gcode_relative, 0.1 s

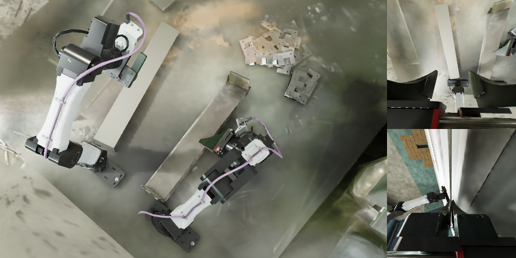R 294 -70 45, -4 94 -34, 1 -34 -94, 2. L 274 220 325, 50 2 -87, 1 -100 -2, 87. Camera 98 -190 1333, 16 13 -98, 63 -78 0

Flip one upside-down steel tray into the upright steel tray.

T1 G91 G1 X0.2 Y-0.1 Z-1.6 A0.0 B0.0 C0.0 S0.0
